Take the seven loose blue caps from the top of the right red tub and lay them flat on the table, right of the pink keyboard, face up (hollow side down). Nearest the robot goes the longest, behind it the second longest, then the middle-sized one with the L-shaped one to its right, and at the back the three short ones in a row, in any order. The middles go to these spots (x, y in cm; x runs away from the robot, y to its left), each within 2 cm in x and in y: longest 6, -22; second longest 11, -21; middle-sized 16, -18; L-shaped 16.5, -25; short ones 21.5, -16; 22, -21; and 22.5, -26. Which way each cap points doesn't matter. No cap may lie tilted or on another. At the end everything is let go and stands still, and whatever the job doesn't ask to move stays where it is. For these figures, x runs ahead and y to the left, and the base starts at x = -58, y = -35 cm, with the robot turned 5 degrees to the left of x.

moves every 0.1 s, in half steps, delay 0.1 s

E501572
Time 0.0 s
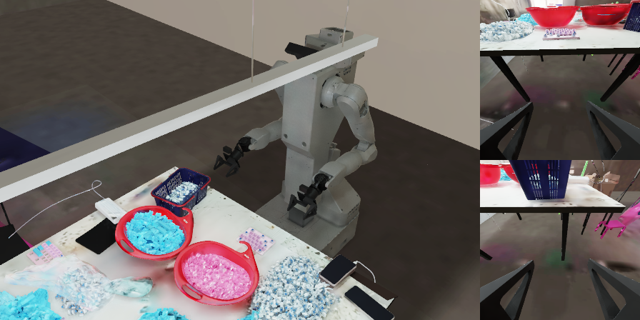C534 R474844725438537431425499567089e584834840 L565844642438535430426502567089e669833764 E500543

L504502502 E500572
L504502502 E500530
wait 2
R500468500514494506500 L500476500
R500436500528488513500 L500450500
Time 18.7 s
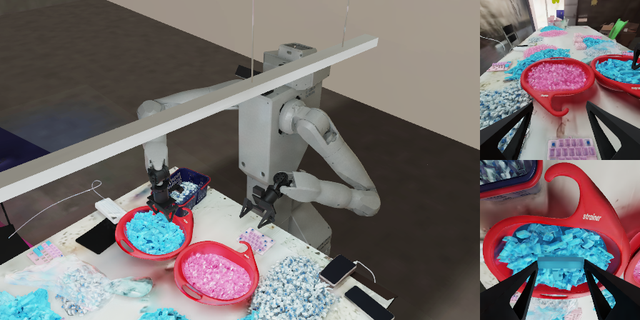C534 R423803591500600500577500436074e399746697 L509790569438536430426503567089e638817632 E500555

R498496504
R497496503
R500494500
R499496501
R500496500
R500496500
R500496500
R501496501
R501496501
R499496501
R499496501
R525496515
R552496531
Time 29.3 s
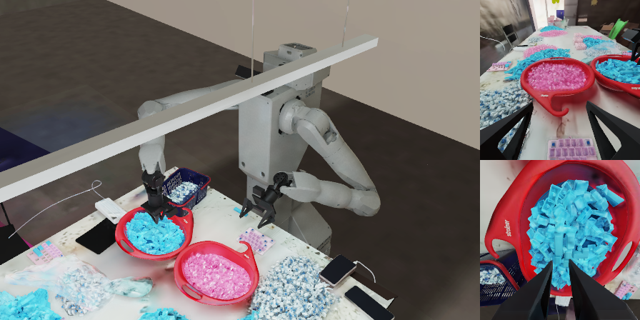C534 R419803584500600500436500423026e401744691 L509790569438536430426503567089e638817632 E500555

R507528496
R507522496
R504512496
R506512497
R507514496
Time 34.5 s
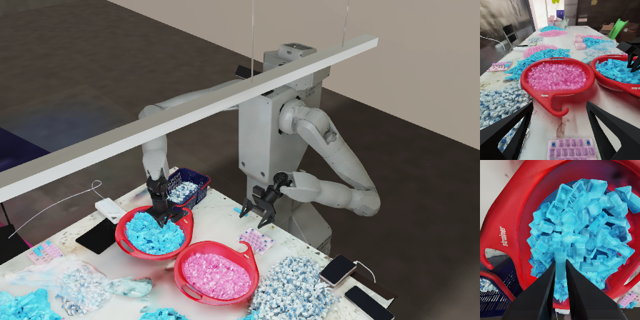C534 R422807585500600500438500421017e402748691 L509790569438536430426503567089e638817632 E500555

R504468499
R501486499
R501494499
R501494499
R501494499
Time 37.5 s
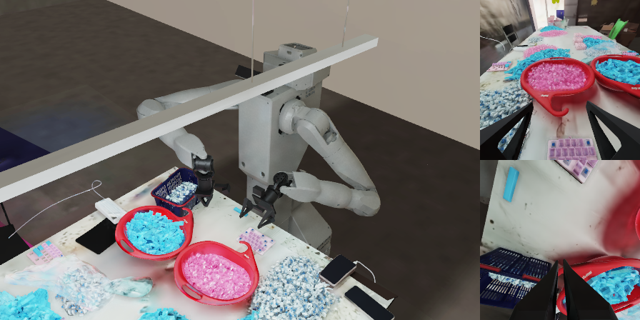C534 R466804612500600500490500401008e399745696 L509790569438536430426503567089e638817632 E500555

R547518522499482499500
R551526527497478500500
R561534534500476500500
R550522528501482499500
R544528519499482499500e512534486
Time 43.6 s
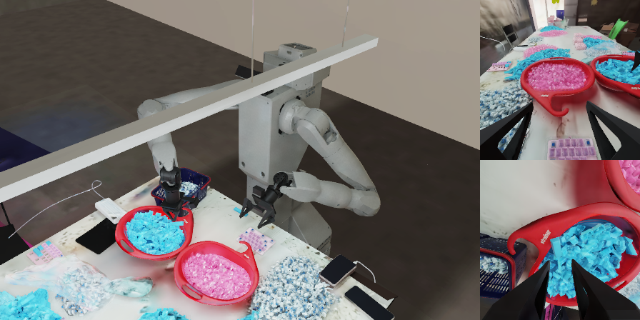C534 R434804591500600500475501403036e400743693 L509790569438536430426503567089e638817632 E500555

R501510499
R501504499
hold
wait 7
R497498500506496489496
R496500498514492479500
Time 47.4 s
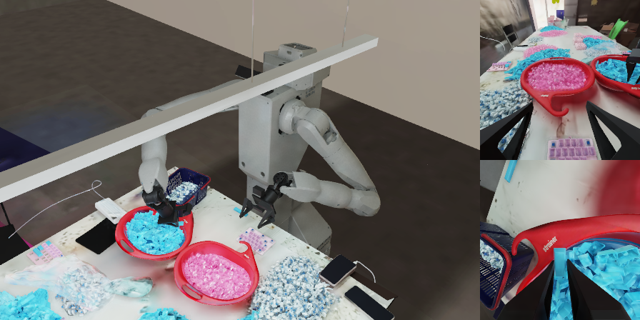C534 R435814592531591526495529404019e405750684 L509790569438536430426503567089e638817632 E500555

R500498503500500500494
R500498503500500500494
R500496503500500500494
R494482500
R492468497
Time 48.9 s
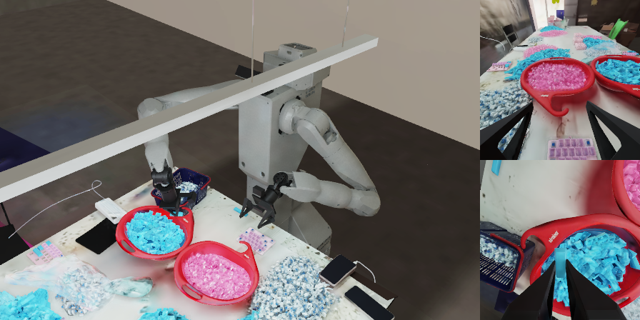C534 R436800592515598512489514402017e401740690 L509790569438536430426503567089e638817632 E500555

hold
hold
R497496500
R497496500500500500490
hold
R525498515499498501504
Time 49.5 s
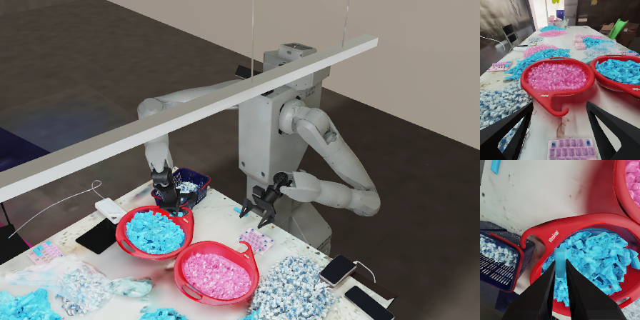C534 R436800592515598512489514402017e401740691 L509790569438536430426503567089e638817632 E500555

R551498529497494503500
R556498533499492501500
R554498532497490503500
R553498535494490503490
R558496540493488504490
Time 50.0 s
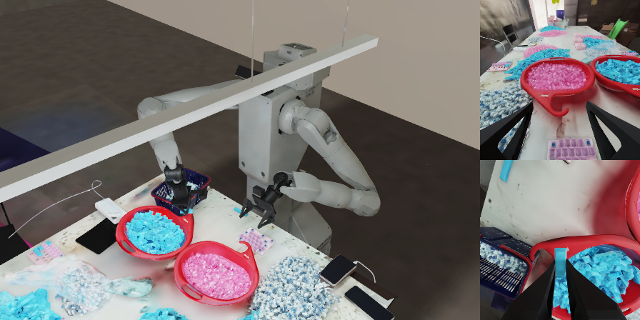C534 R448801599512599510495511401017e400740693 L509790569438536430426503567089e638817632 E500555

R541496528497492503504
R541498525497492503500
R549500531496490504500
R562502538494486505500
R545500529497490503490e501510501
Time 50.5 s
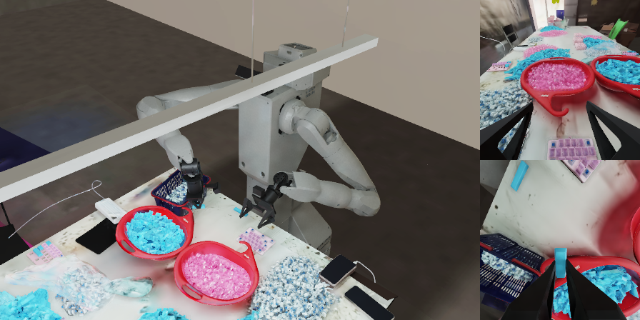C534 R459801606508599508503508400017e399740695 L509790569438536430426503567089e638817632 E500555

R541506525497492503490e501516499
R551516529496490504504
R565520539496486504500
R545514529499490501500
R541518522497492503500
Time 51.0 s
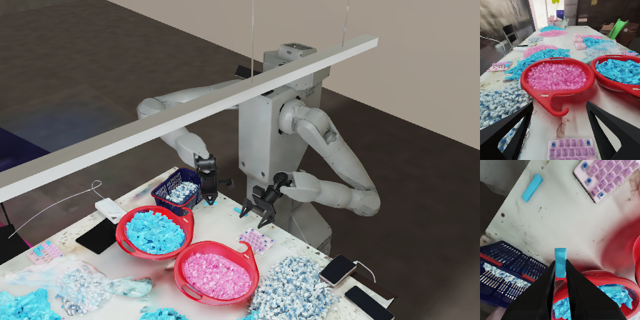C534 R472804615504600505513504401017e400743694 L509790569438536430426503567089e638817632 E500555

R548528524496490504500
R561536534496486504490e511538488
R548524529499488501490e509538492
R540536526500492500504
R540544523499494501500
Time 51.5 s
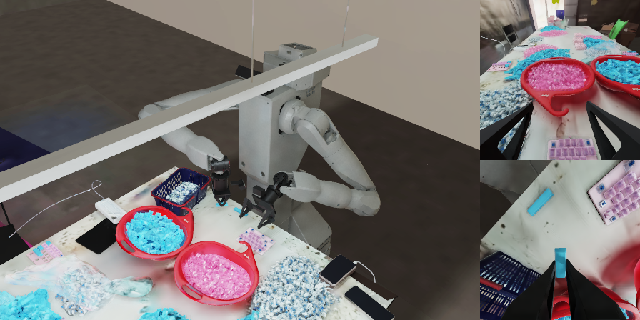C534 R482812621501600502520502402017e402750692 L509790569438536430426503567089e638817632 E500555

R544552522496494501500
R537538520e513548494
R526540517501496499490e514558501
R518548511
R517552509501500499504
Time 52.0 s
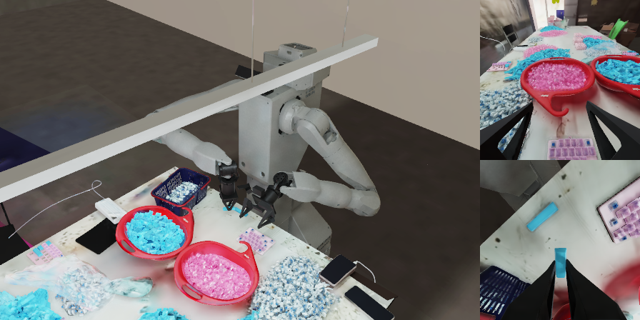C534 R488821624500600500523500403017e404759691 L509790569438536430426503567089e638817632 E500555

R512542508
R511530503e514548509
R507516502e512546511
R508520506503502497490
R503518506
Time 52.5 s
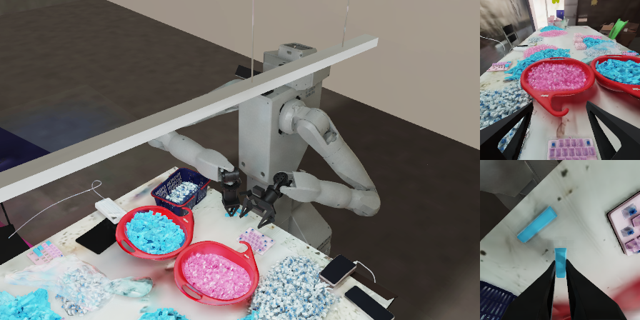C534 R491830625500600499523499403017e406768693 L509790569438536430426503567089e638817632 E500555

R499516501501500501504
R500514500e508526509
R500510500e508530512
R505516506
R501516504501500499490
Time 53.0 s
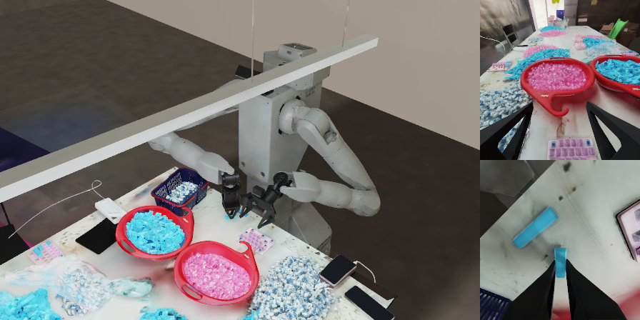C534 R491834625500600500522500403017e408773694 L509790569438536430426503567089e638817632 E500555

R499508499500500500514
R499502499500500500515
R501500499500500500512
Re503510506
Re503510506
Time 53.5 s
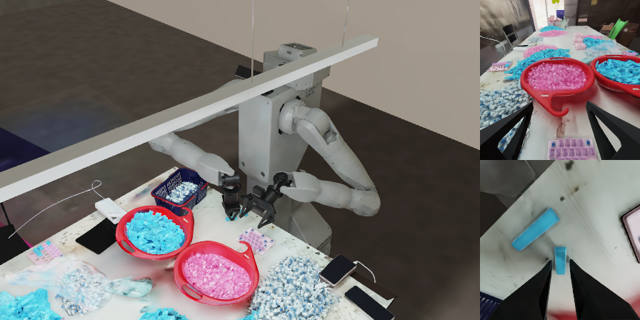C534 R491835625500600500522500403029e408774695 L509790569438536430426503567089e638817632 E500555

R501502504
hold
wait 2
R500482500
R500466500
R493434493499506499500
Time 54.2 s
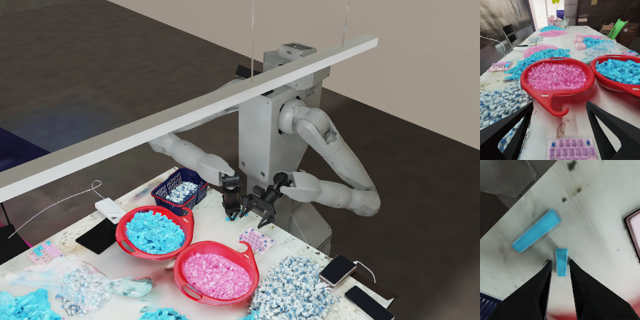C534 R491835626500600501522501403029e408775695 L509790569438536430426503567089e638817632 E500555

R488410489499512499500
R467398476499522501500
R448398466499528501500
R431410457499530501500e470410500
R419422449499532501500e471404504
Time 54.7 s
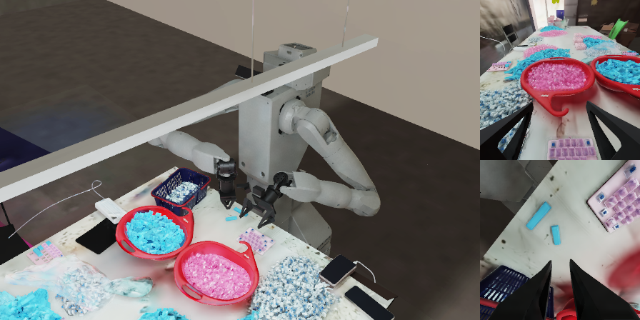C534 R486813621501600501509501400029e405765693 L509790569438536430426503567089e638817632 E500555

R415438448498530504500e476414506
R419450446496526504500
R433464456499522501500
R460482477501514499500e491460502
R459488475500514500500e493456501
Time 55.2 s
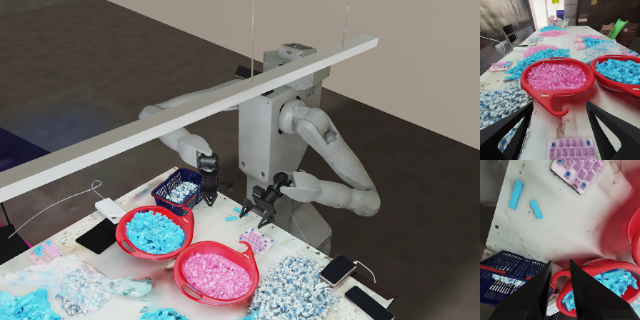C534 R468802609501600501486501401029e401750694 L509790569438536430426503567089e638817632 E500555

R442484463499516501500
R434478454499520501500
R451488469499516501500
R456494472500514500500e497476500
R449496468500516500500e497474497
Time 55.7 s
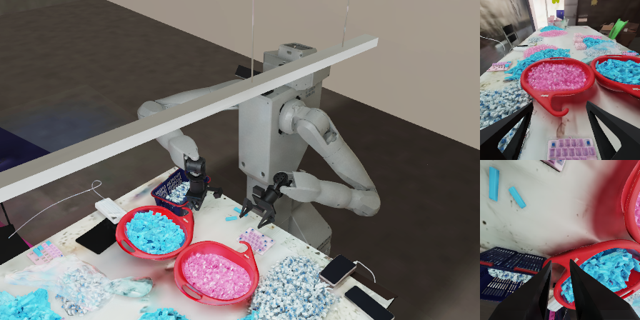C534 R457800603500600501475501403029e400745694 L509790569438536430426503567089e638817632 E500555

R431490454499520501500
R454492467497514503500
R459496470499514501500
R451498466500516500500
R438498456500520500500
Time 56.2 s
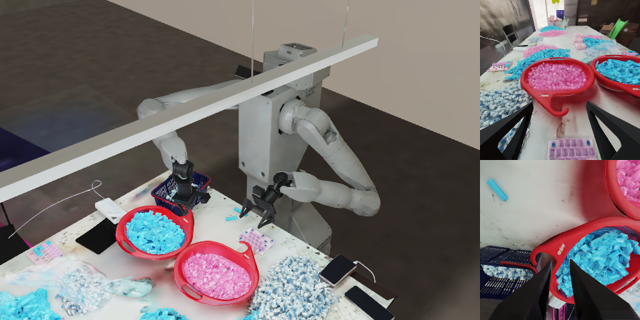C534 R444800595500600501462501407029e400743693 L509790569438536430426503567089e638817632 E500555

R458496468499514499500
R462496470499512499500
R455498465500514500500e506486483
R443500458500518500500e510486475
R458496468499514501500
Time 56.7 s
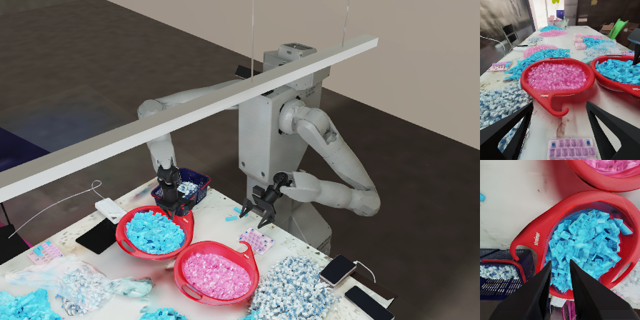C534 R431800587500600501449501414029e401742690 L509790569438536430426503567089e638817632 E500555

R462504470499510501500
R459512467500508500500
R459516464500508500500
R472514475
R489522488
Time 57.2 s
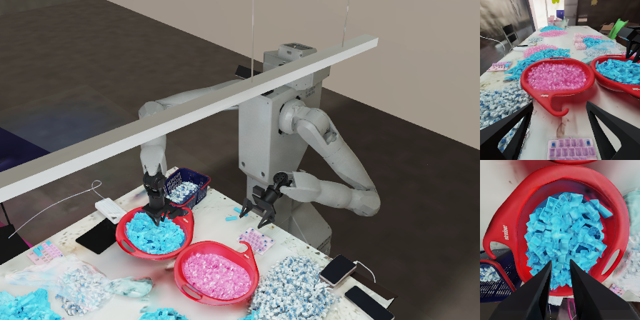C534 R419802579499600501441500419029e403743686 L509790569438536430426503567089e638817632 E500555

R499528496
R503530497
R503526497
R503518497
R502510496
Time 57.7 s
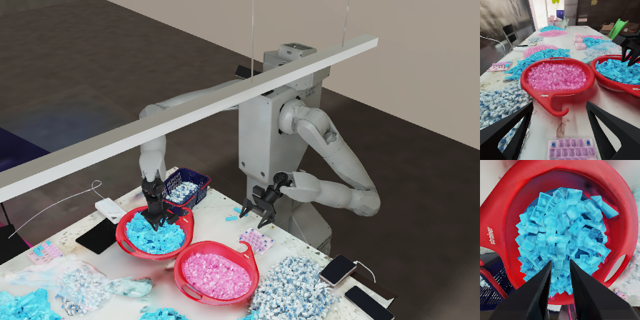C534 R419807578500600500442500419029e404746685 L509790569438536430426503567089e638817632 E500555

R500510497
R500514497
R501516499
R504514499
R503508497
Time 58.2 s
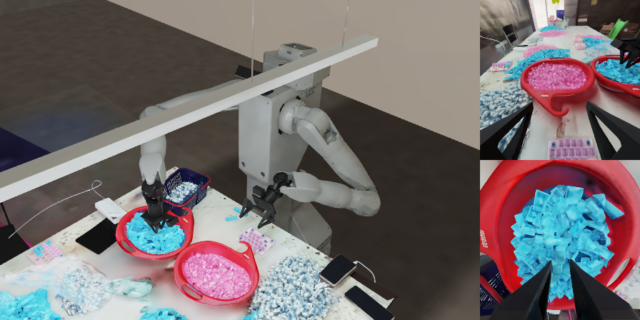C534 R419810578500600500442500419029e404747685 L509790569438536430426503567089e638817632 E500555

R503502497
R503500497
hold
hold
hold
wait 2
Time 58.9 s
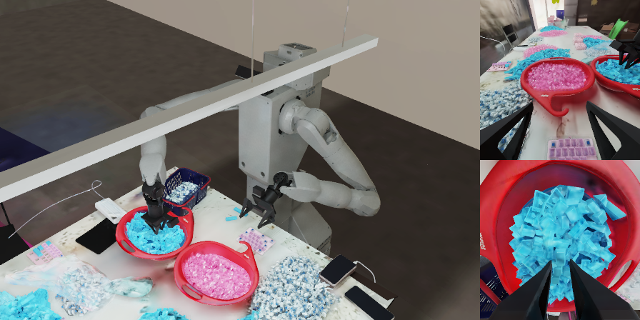C534 R419811578500600500442500419029e404748685 L509790569438536430426503567089e638817632 E500555

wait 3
R500506500499504499500
R500512500499508499500
R501518504501506499500
R501516504
R499510501
R499508499
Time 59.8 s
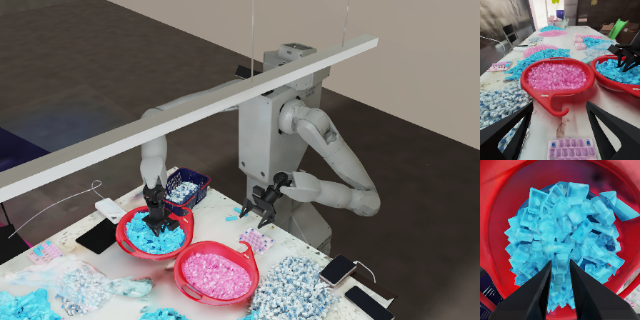C534 R419815578500600500440501420029e405750685 L509790569438536430426503567089e638817632 E500555

R499504499
R499504499e503514503
R500502500500500500481e501514501
R500508503500500500481
R500502503500500500490
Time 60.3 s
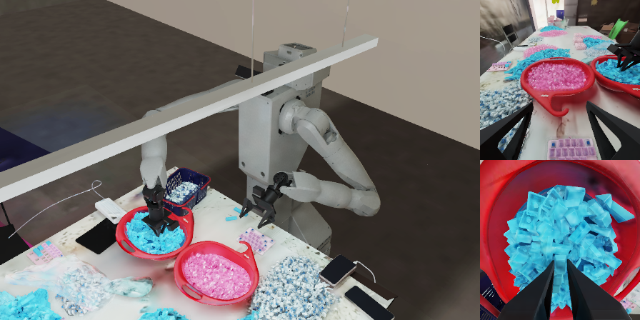C534 R420815578501600500439500420016e405752685 L509790569438536430426503567089e638817632 E500555

R496502501
R497502503
R497500503500500500494
R497500503500500500494
R497500503501502499494
R497486503501502499504
R497472503
R496450504
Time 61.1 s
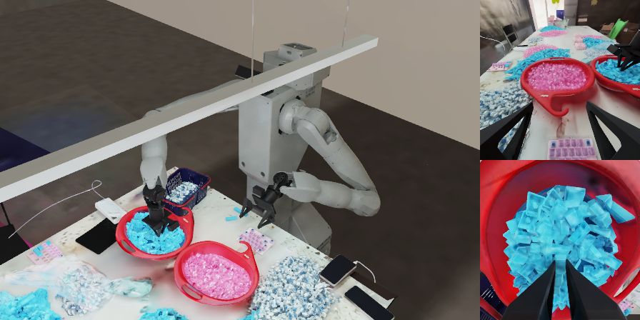C534 R420815578501600500439500420017e405752685 L509790569438536430426503567089e638817632 E500555

R496432501
R499436501
R501448501
R498472504
R497490506
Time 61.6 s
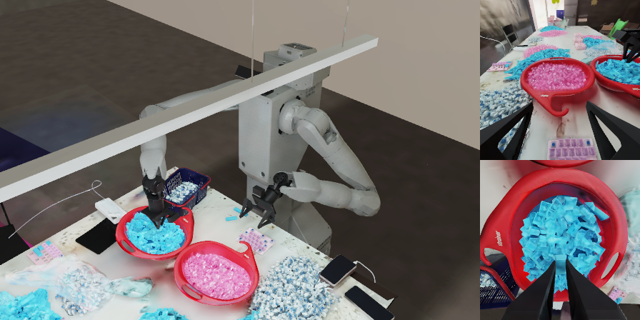C534 R420802577500600499440499420017e404746685 L509790569438536430426503567089e638817632 E500555

R497496506
R497498506
R496498504
hold
hold
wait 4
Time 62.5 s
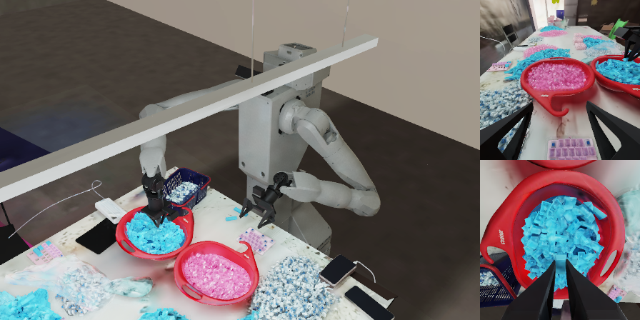C534 R420802578501600499439500420017e404745685 L509790569438536430426503567089e638817632 E500555

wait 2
R528498513500494500500
R554498527500488500500
R558498528500486500500
R557498527500484503500
R562498530500480503500
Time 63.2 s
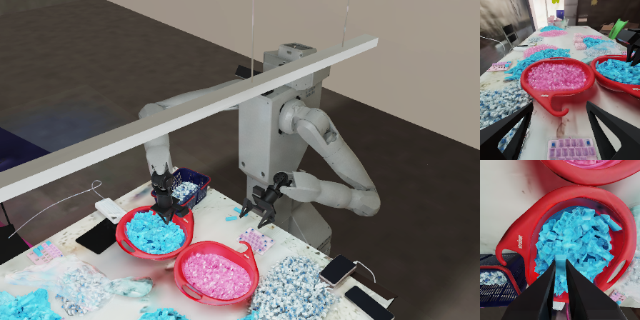C534 R430802582501600500446500416017e403745687 L509790569438536430426503567089e638817632 E500555

R563500534500476500500
R543496521499482501500
R540496520499484501500
R553496525499480501500
R564496531499476501500e497486503
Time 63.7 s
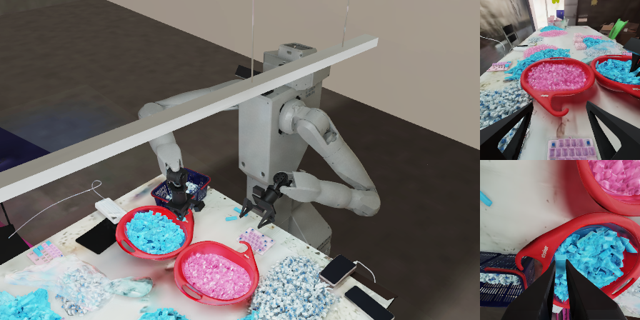C534 R443803589501600500459501409017e402745689 L509790569438536430426503567089e638817632 E500555

R546496521499482501500e499484499
R544492519499484501500
R556494523499480501500
R568494527499476501500
R550494519497482500500
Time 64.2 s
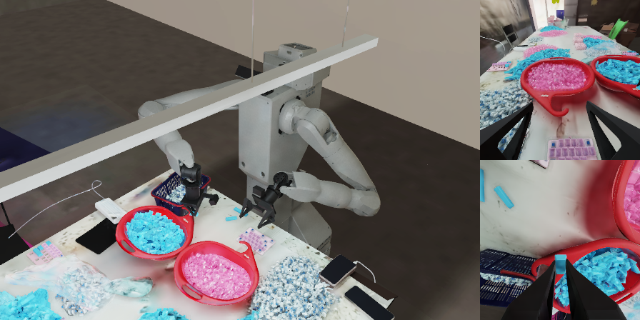C534 R456803597501600501475501403017e401743690 L509790569438536430426503567089e638817632 E500555

R546502518499482501500
R556506523499478501500
R568510527499474501500
R553506520497482500500
R549516515497482500500
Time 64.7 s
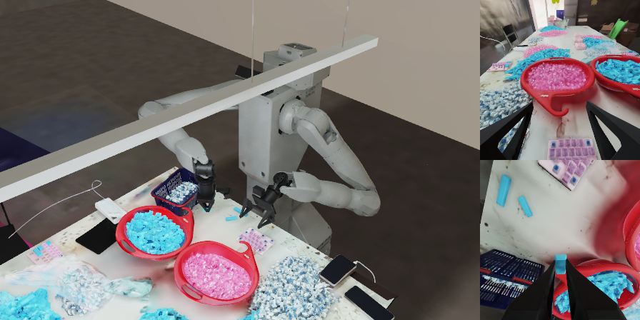C534 R470804604501600501493501400017e402744688 L509790569438536430426503567089e638817632 E500555

R551528521499478501500
R562536527500474500500
R550522519500482500500
R545528514497486500500e512536486
R540544512497488500500e515548489
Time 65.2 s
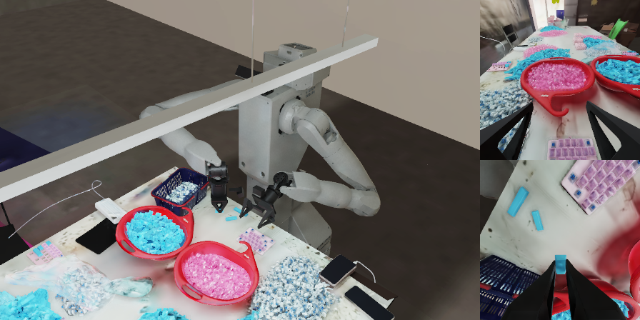C534 R480810609500600501507501400017e404748685 L509790569438536430426503567089e638817632 E500555

R550562522501488499500
R537544517501490499500
R529538506
R518542499e514552501
R514546501e515562505
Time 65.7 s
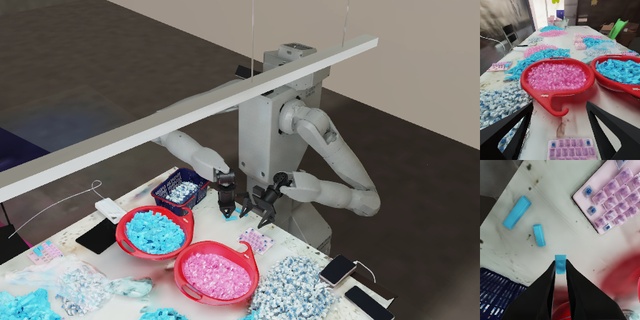C534 R486822611499600499514499401017e407757684 L509790569438536430426503567089e638817632 E500555

R517550509
R514540509
R509516498
R505510493e511530503
R503512492e511534506
